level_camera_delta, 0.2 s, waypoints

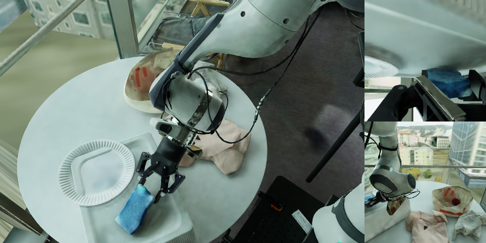R -95 675 289, -47 55 -69, 82 -1 -57, 55. Camera 862, 0 78 63, 100 0 0

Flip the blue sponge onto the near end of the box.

R506507497501498501461
